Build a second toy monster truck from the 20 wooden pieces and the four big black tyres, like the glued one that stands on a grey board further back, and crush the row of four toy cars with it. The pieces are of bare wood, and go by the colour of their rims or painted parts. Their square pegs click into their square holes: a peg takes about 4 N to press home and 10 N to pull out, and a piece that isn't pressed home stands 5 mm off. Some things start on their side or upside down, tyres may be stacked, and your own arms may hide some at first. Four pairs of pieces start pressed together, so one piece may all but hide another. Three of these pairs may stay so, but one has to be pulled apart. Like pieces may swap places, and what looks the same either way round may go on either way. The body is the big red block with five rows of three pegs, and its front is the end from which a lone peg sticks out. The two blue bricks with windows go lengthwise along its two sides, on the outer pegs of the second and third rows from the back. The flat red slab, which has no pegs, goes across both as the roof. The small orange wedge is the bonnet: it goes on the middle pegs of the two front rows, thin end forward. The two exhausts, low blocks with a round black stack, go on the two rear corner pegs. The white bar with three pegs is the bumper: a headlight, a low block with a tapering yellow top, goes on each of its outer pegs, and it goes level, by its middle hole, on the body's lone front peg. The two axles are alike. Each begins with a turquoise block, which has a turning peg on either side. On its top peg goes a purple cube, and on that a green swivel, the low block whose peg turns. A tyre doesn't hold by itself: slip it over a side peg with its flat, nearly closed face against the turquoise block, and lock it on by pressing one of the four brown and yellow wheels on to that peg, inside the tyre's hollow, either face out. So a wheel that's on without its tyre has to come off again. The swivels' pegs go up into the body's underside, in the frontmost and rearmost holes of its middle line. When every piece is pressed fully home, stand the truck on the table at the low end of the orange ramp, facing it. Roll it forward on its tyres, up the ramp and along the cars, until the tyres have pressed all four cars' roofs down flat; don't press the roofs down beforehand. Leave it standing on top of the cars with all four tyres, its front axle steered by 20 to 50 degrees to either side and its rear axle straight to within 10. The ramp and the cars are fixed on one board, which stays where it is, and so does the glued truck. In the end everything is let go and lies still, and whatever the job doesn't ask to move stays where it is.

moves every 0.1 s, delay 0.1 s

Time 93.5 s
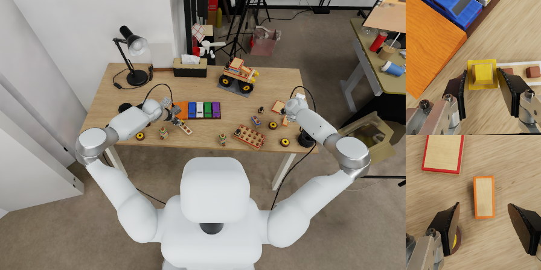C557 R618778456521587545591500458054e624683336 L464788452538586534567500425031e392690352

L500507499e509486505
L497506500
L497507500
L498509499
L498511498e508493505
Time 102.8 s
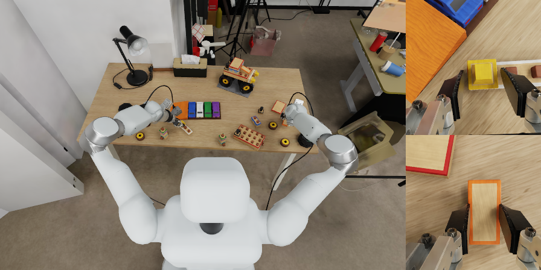C557 R623794462519587546592500461031e621690343 L464791453538586534567500425038e402678356

hold
R499494500 L498495498
R499488500 L496491497
R492474492500492500490 L490480494500498500500
R485464484500484500490 L485472491500497500500
R474466473501475501490 L468469494501487500504
R464472465500468501490 L454472497501477500500
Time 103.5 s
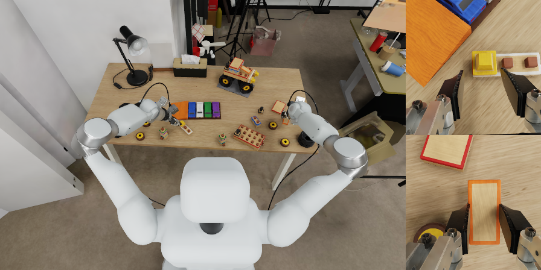C557 R617783458511587549598499478031e625686336 L458783451536586537571500430039e397674351

R461481459499466501490 L448478496500473500505
R461484461500466501490 L448481497499473500500
R462490460500466501490e508488475 L449486498500474500505e486492478
R463493461499467501490e503485483 L450489499501474500500e490493483
R468497465499470500490 L449495498500474500507
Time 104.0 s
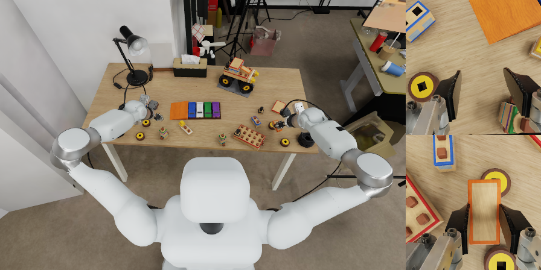C557 R597776437480587545591500541031e633681319 L430774450514586549596500473045e386670338

R472500470500473500490 L448497499500473500505
R477505473500477500490 L449500499500474500500
R480506477500480500490 L451503499500475500500
R481507479500482500490e495492506 L454506501500477500500
R481508480500482500490e494492508 L460509501500480501500
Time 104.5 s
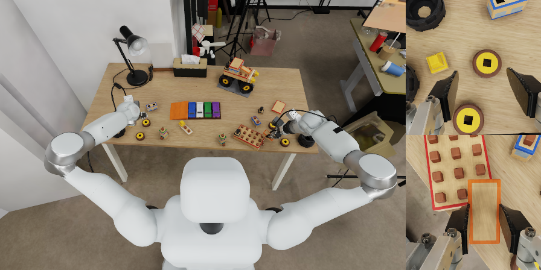C557 R583777423462587531564500577031e633678317 L405774449490586550598499520051e383671334

R490505488500489500490 L462510500500482501505
R498502497 L465510500499483500505e496517504
L478506501500490500500e495514502
L495501503501497499500
L502497503
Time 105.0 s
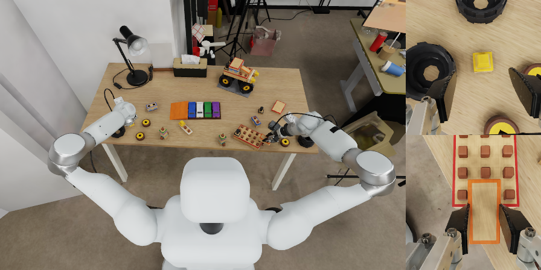C557 R579779418458587526553500585031e632676319 L388779449477587544589501545055e382675335

L503497502
L502497502
L502497502
L502498502
L501499501
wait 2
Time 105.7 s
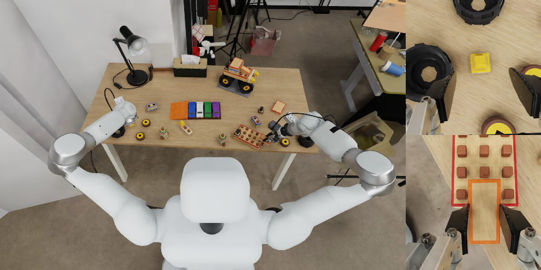C557 R579779419458587526553500585031e632676319 L389778449477587545589500545055e382675335

hold
R489503508
R479506516499501499490
R477507516
R482509512
R492507506
R497502502
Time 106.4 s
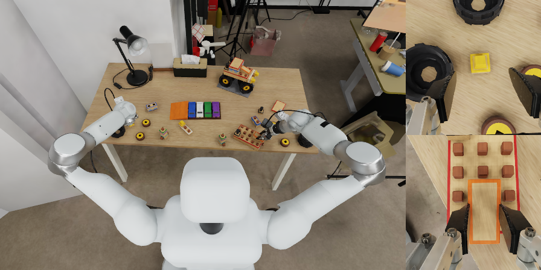C557 R571783424459588526554501584031e628675327 L389778449477587545589500545055e382675335

R499499501
R499499501
R499498501
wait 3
R499501500
R499503500499500499490
R499504500
R500504500
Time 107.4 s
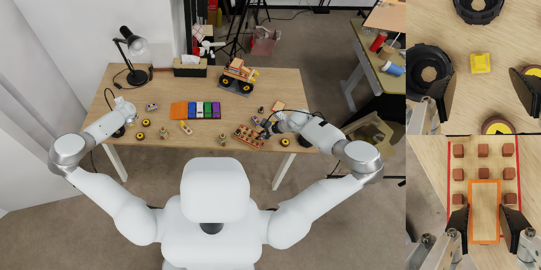C557 R571783425460588525554501584031e627676328 L389778449477587545589500545055e382675335

R501505500
R501506500
R501507499
R500507500
R500507500
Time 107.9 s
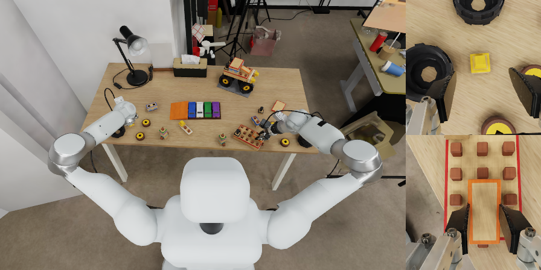C557 R571785425460588525554501584031e627676329 L389778449477587545589500545055e382675335

R501508498
R502509497
R503510496498500499490
R503511495
R503511494
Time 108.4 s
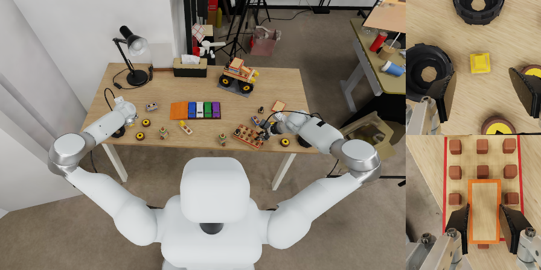C557 R570786426459588525554501584031e626677330 L389778449477587545589500545055e382675335

R504512493
R500500500500500500490
hold
R501502499
R501502499
R501502499500500500514
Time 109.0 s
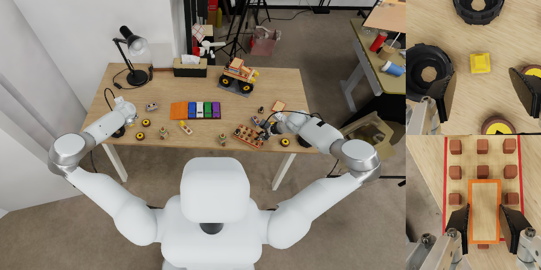C557 R570786426459588526554501584031e626677330 L389778449477587545589500545055e382675335

R501502499500500500508
R501502499500500500505
hold
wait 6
L499506502
L499511504
